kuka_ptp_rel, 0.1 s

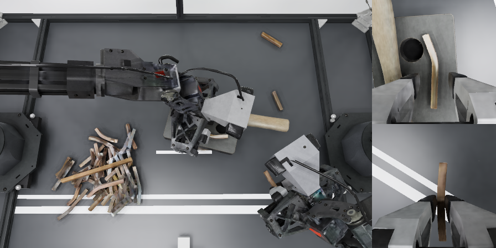R joints 32 -8 32 -20 69 98, -98 -193 147, 29 18 -94, 54 -84 1, 8. L joints 6 21 -5 -10 54 29, 27 -56 138, -10 -35 -93, -95 31 -1, 29. Camera -131 -13 704, 29 1 -96, 0 -100 -1

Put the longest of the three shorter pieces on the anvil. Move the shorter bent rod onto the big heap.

R: GRIP(0.0)
L: PTP_REL {A1 -0.01, A2 0.26, A3 0.33, A4 -0.08, A5 -0.61, A6 0.12}
L: GRIP(30.0)
